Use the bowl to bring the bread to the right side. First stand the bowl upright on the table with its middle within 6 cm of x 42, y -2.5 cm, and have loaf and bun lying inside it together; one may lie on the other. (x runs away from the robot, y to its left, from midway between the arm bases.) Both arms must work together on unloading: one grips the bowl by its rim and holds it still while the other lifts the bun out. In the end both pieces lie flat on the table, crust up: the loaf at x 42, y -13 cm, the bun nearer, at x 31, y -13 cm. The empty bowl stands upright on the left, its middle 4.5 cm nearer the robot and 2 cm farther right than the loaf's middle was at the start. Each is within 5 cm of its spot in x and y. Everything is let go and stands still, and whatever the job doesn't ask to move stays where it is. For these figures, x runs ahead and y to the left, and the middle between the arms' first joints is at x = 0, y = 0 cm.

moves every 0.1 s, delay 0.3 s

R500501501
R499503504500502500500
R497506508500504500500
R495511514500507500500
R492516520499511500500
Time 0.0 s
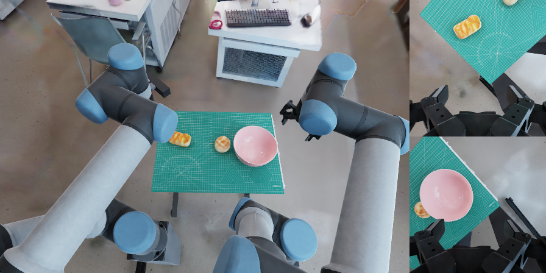C560 R577671351503600502571499430085 L452673357501600500569500428085

R489522526499514500500
R486528531499517500500
R482534535499519500500
R477539537498521499500
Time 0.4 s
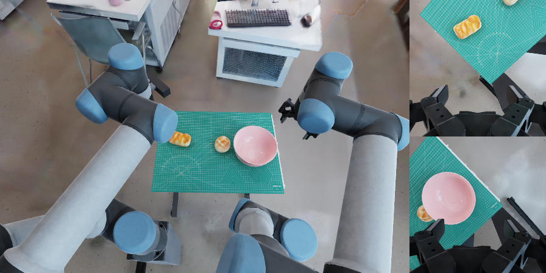C560 R576674356503600502565499424085 L452673357501600500569500428085

R472545539498523499500
R466549540498525499500
R461554540499526499500
R456558539499527498500
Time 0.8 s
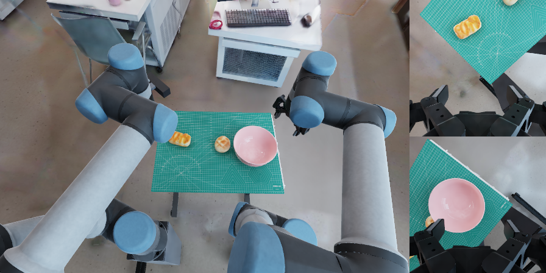C560 R572681363503600501553499415085 L452673357501600500569500428085

R452561536499528498500
R448564533499529498500
R445566528499529498500
R443567524500528497500
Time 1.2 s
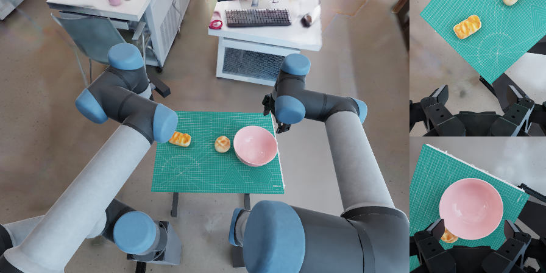C560 R563693374505600499534498406085 L452673357501600500569500428085

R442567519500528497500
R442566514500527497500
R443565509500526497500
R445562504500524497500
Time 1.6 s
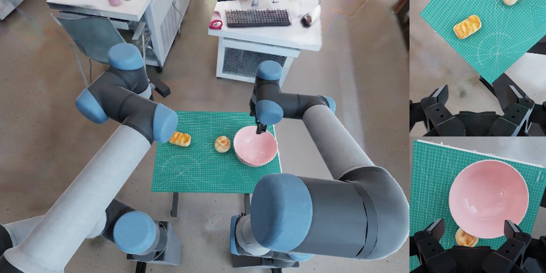C560 R550708381506600498510498401085 L452673357501600500569500428085

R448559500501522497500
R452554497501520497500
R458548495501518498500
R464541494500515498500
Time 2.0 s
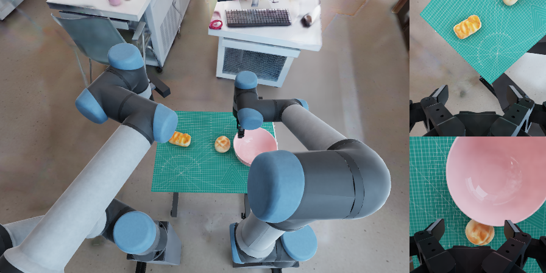C560 R536723384508600497489498401085 L452673357501600500569500428085

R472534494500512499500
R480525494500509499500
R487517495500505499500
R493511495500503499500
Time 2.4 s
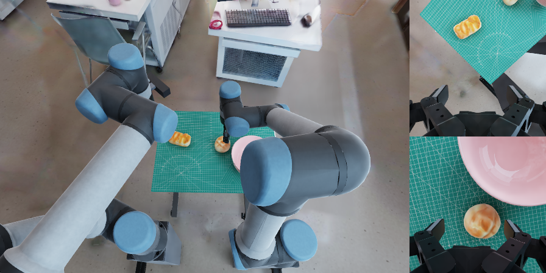C560 R526734383509600498473500404085 L452673357501600500569500428085

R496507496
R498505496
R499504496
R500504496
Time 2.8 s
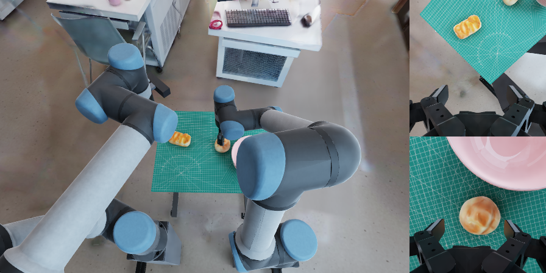C560 R523737383510600498470501405085 L452673357501600500569500428085

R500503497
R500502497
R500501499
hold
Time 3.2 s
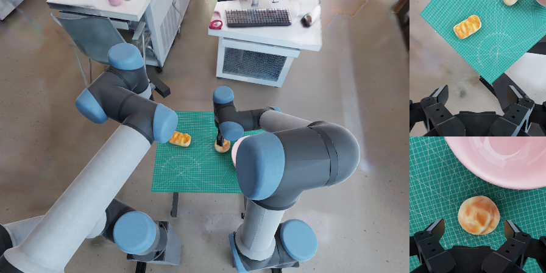C560 R523737382510599498470501405085 L452673357501600500569500428085

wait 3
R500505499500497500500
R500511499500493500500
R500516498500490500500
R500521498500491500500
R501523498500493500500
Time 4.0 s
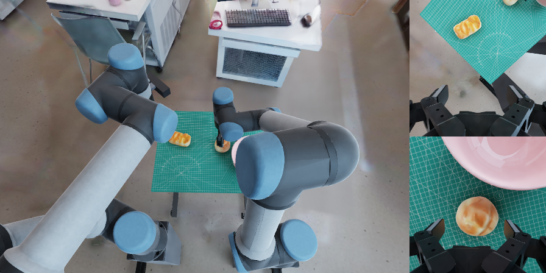C560 R523738382510599497471500404085 L452673357501600500569500428085

R502524499500496500500
R502521499
R502521499
R503522500
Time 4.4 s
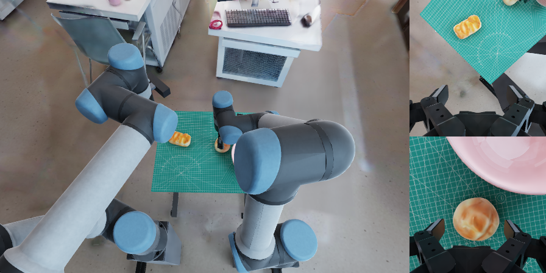C560 R523744381510599498478500402085 L452673357501600500569500428085

R503523500
R503521500
R503517500
R503514500
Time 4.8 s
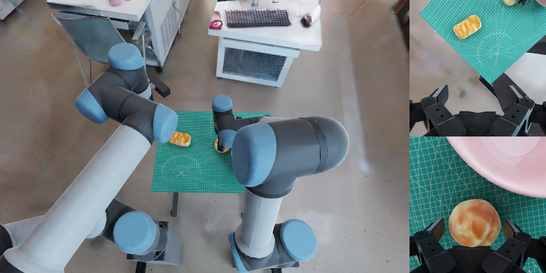C560 R523748381510599498479500402085 L452673357501600500569500428085

R503510500500500500460
R503508501500500500460
R502505501500500500460
R502503501
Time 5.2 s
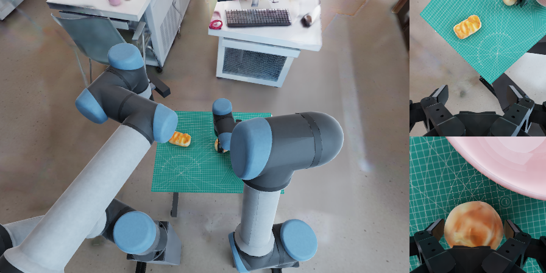C560 R524752381510599498479500402085 L452673357501600500569500428085

R502502501500500500460
R502501500500500500460
R504487503500499500460
R506473506500498500460
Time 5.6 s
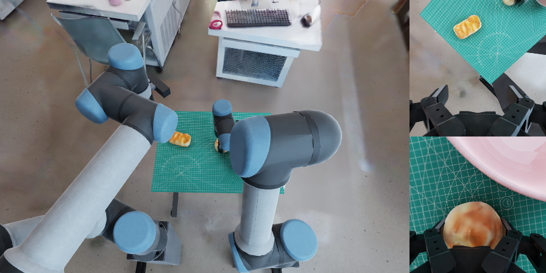C560 R524753381510599498479500402069 L452673357501600500569500428085

R515462518500491500490
R523454531500483500490
R533450541501476500490
R541448547501472500490
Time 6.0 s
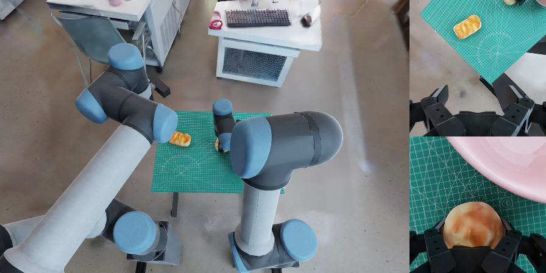C560 R525751381510599497480499402069 L452673357501600500569500428085

R547449542501469500490
R551450536501468500490
R556451527501467500490
R560451519501467500490
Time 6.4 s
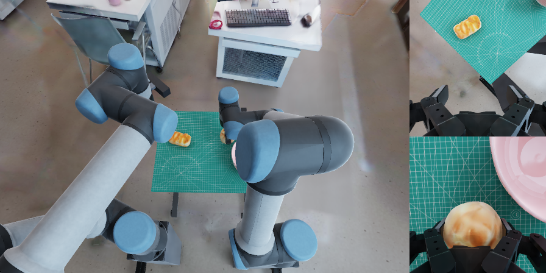C560 R532740391511599499500499400069 L452673357501600500569500428085

R563451514501467501490
R564451511501467501490
R558456509501471501490
R552461507501475500490
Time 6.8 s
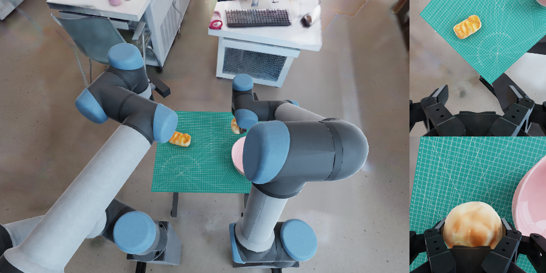C560 R545729397510599502527499404069 L452673357501600500569500428085

R537471505501483500490
R524480504501489500490
R514487503501494500490
R508491502501497500490
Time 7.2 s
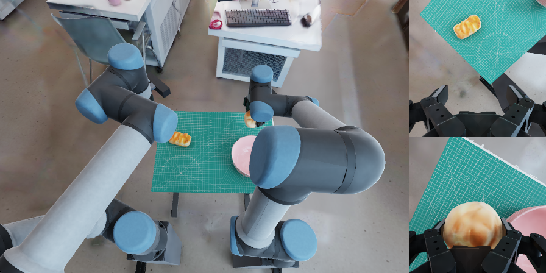C560 R558720398509600504549499413069 L452673357501600500569500428085

R505493502
R503494502
R502495502
R501496502
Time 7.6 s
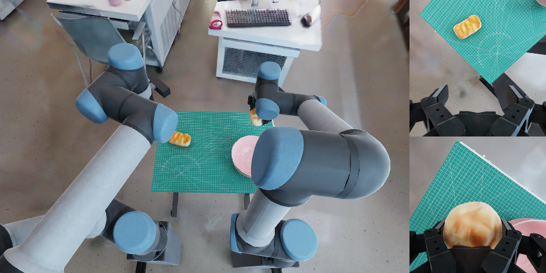C560 R561718399509600504554499416069 L452673357501600500569500428085

R500498501
hold
hold
hold
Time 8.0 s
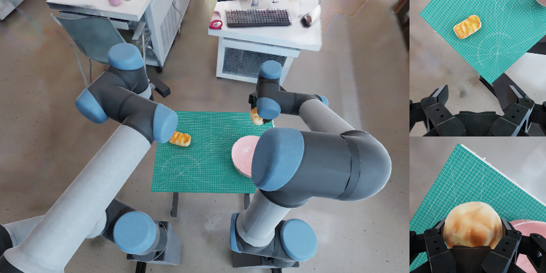C560 R562717399509599505554500416069 L452673357501600500569500428085

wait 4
L502501502
L507504506501500499500
L515510513502500498500
L526516521503500497500
L537523529505500496500
L549530535506499495500
L559537539507499494500
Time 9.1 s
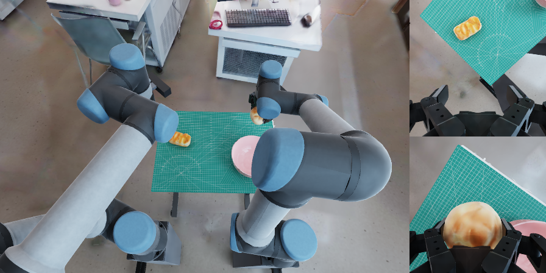C560 R562716399509599505554500416069 L454674359502600501569500428085

L568543540507499492500
L576548539508499491500
L582552536508500490500
L587555531508500489500
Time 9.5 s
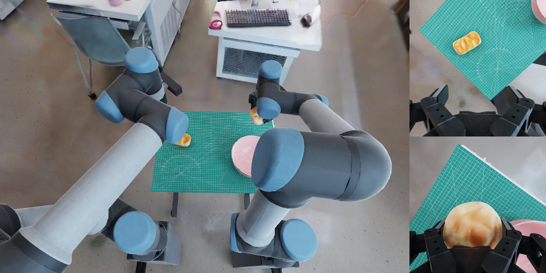C560 R562716399509599505554500416069 L466682368506600507570501428085

L590557525508500487500
L590558518507500487500
L589558510507500486500
L586557503506500486500
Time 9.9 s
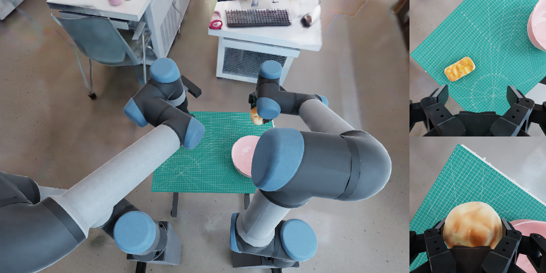C560 R562717399509600505554500416069 L485694377514598513570500429085

L581554495505500485500
L576551489504501485500
L569547484503501486500
L562543481502501487500
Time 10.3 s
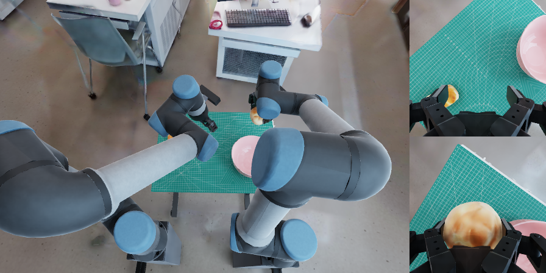C560 R562717399509599505554500416069 L506708380525595519570496429085

L554537479502501488500
L546532478501501489500
L538526479501501490500
L529521482500501492500
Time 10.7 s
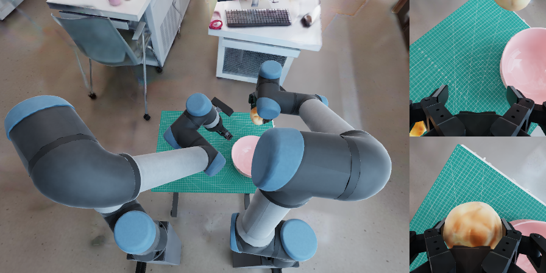C560 R562717399509599505554500416069 L522719376536591522569490428085

L521515486500501494500
L513509491500500496500
L508505494
L505503497
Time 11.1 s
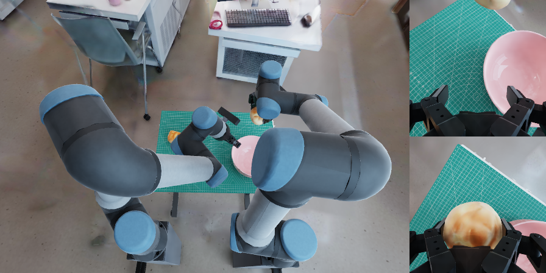C560 R562717399509599505554500416069 L531725372543588522567486427085

L503502498
L502501499
hold
hold
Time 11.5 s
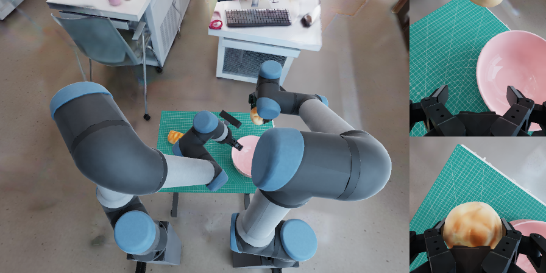C560 R562717399509599505554500416069 L533726371544587522567484428085

hold
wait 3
L504504502500500500460
L507509503500500500460
L511512504500500500460
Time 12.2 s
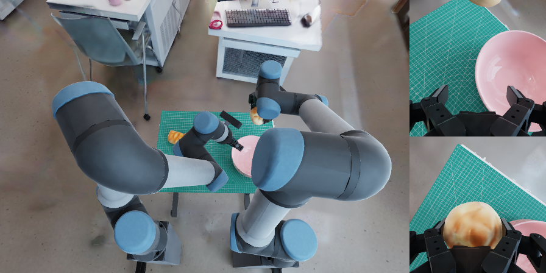C560 R562717399509599505554500416069 L533726371544587522567484428085

L513515505
L513517506500500500463
L513519506500500500477
L512518506500500500490
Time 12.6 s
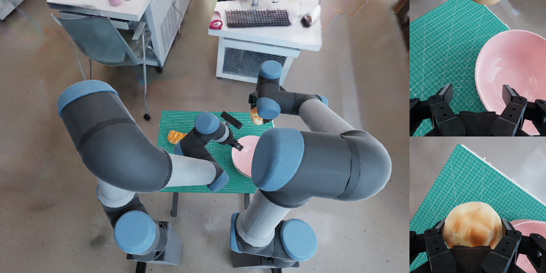C560 R562717399509599505554500416069 L535729371544587522567484428059

L511518505500500500491
L511517505
L511517505
L510516505
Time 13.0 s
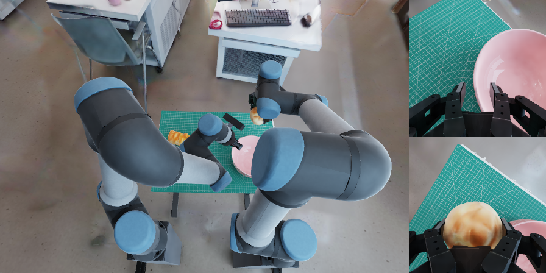C560 R562717399509599505554500416069 L537733372544587522567484428036

L509513505
L508511504
L507509504
L506507503501500500464
